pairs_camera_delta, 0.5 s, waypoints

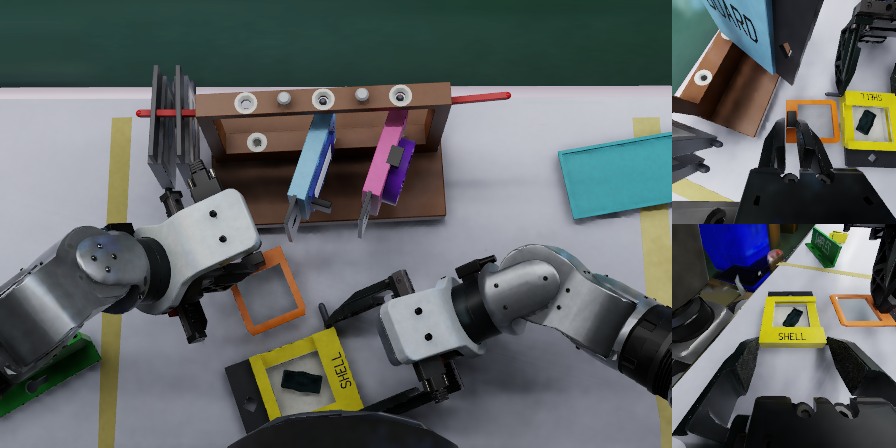R 14 117 824, -83 41 38, -35 -91 21, 72. L -72 31 826, 59 -3 81, 39 89 -25, 10. Camera 847, -1 -22 -98

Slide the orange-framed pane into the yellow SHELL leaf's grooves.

R: position x=+0 y=+0 z=+0 rotation rx=-0.1 ry=+0.0 rz=+0.1 grip=-41 | L: position x=+10 y=+4 z=+9 rotation rx=+0.8 ry=+1.5 rz=+2.0 grip=-10
